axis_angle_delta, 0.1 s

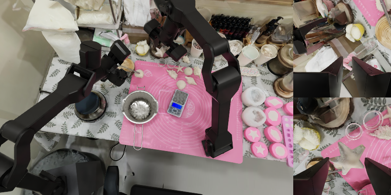R 423 -201 117, 5 19 -98, -86 -49 -14, 48. L 410 -40 160, 60 -62 -52, -3 62 -78, 12. Camera 29 -50 742, 31 -7 -95, -24 -97 -1

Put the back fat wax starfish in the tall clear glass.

right position: -0.4 4.2 3.9; rotation: 0.93 -0.35 0.09 5.8; gripper: 4.3
left position: -2.5 -4.4 1.2; rotation: -0.95 -0.29 -0.09 16.9; gripper: 1.3
